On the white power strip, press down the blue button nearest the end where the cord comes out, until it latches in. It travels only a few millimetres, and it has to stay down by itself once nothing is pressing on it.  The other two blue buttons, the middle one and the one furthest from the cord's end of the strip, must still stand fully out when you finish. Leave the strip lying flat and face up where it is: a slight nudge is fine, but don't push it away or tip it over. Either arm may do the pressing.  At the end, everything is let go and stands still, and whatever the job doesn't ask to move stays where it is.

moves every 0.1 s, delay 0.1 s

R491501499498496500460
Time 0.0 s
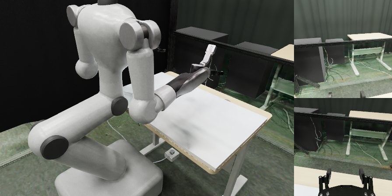C532 R604625524564527572575497434070e503620423 L529620612582525551553501415069e416618528

R482503498496493500460
R472506496493489501460
R466508496492486501460
R465507494491485500472
R464508494491486501488
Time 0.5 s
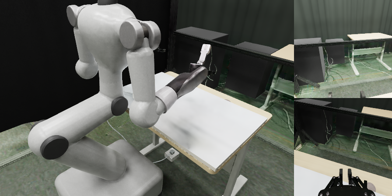C532 R592627523551535579585492449006e504619414 L529620612582525551553501415069e416618528

R464508494491486501500
R463508494491485501500
R464508494491485500500
R464508494491485500500
R463509494491485501500
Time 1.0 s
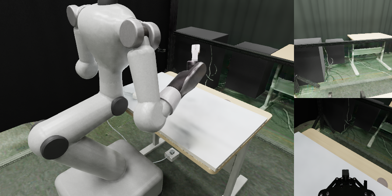C532 R573630521529548583596487474000e509614402 L529620612582525551553501415069e416618528

R464509494491486501500
R464509494491486500500
R464508494491485500500
R465509493491485501500
R466507494492485500500
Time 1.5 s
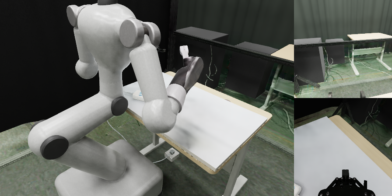C532 R554635518506561579599488502000e517608395 L529620612582525551553501415069e416618528

R466507495492485500500
R466508495491485500500
R467507495491486500500
R467507496492486500500
R467507496492485500500
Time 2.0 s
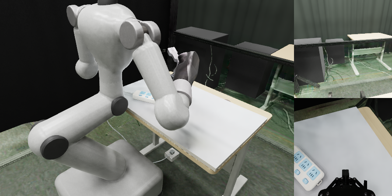C532 R536639515485572568595492530000e526603395 L529620612582525551553501415069e416618528

R467508496492485500500
R467508496492485500500
R467508496492485500500
R468508497492486500500
R468509497492486500500
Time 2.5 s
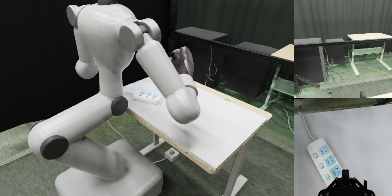C532 R519643513469580552585499552000e535600400 L529620612582525551553501415069e416618528

R467509498493485500500
R470508499493486500500
R481505500496491500500e515494519
R485504501497493500500e514493517
R487507499495493499500
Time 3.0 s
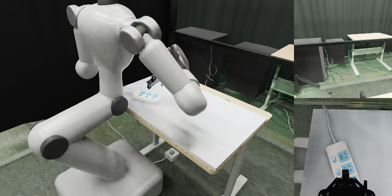C532 R503648511458585532570508571000e542600412 L529620612582525551553501415069e416618528

R485505500496493500500
R487504501497494500500
R492503500498496500500e510493511
R494502501499497500500e511491510
R497503500498497499500
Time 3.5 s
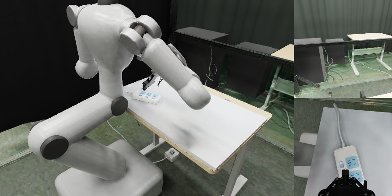C532 R496650511454586523563513577000e546599419 L529620612582525551553501415069e416618528

R495503500498497500500
R493502500499497500500
R494503500499497500500
R494503500498497500500e508492511
R497501501e508492508
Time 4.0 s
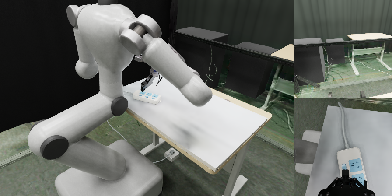C532 R494651510454587518559515579000e548597423 L529620612582525551553501415069e416618528

R502500501
hold
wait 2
R498502499
R495502499
R492503499
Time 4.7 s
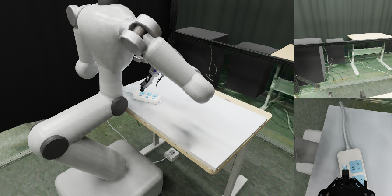C532 R493652510454587517558516580000e549596425 L529620612582525551553501415069e416618528

R491503499
R491504498
R492505498e501499501
R493506498e501499501
R496506499
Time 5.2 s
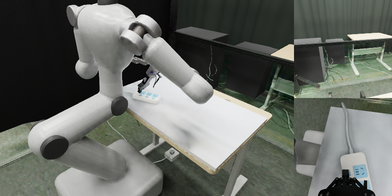C532 R489654510453587517558516580000e548597425 L529620612582525551553501415069e416618528

R498508500
R497509499
R498508499
R498507499
R500506500
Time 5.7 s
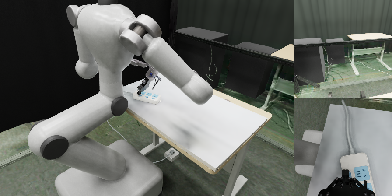C532 R488657509454587517558516580000e548597425 L529620612582525551553501415069e416618528

R500506499
R502507498
R503508498
R504509498
R504509497
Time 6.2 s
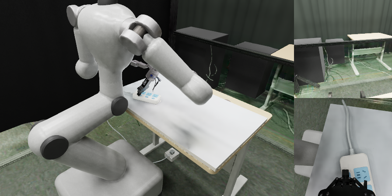C532 R488659510453586517557515581000e548598425 L529620612582525551553501415069e416618528

R505510497
R500500500500500500500
hold
R501500499
hold
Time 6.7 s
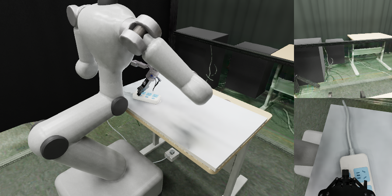C532 R488658510452586517557515581000e548598425 L529620612582525551553501415069e416618528

R501494500
R501487500
R500478501501500500540
R500473501501500500540
R501472501500500500540
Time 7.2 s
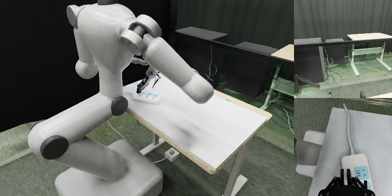C532 R488653509452586517557515581017e549596425 L529620612582525551553501415069e416618528

R502474501500500500540
R502479501501500500529
R501484501501500500517
R500492501500500500505e507492503
R500497501e505493503
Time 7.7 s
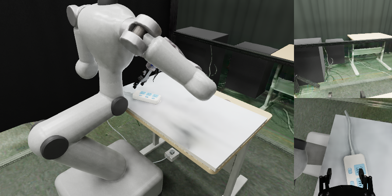C532 R488643510452586517557516581068e551593426 L529620612582525551553501415069e416618528

R502500500
hold
hold
hold
hold
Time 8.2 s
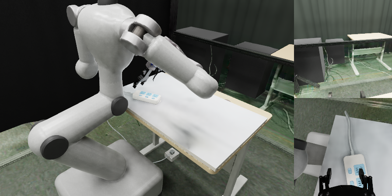C532 R488642510452586517557515581069e553592427 L529620612582525551553501415069e416618528

hold
hold
hold
hold
hold
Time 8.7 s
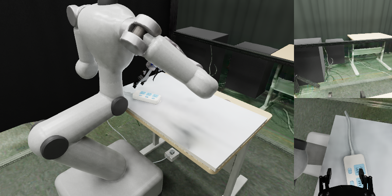C532 R488642510452586517557515581069e553592427 L529620612582525551553501415069e416618528

hold
hold
hold
hold
hold
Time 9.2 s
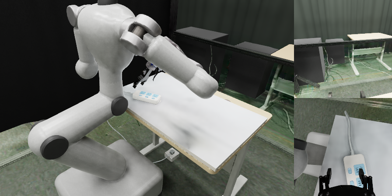C532 R488642510452586517557515581069e553592427 L529620612582525551553501415069e416618528

done
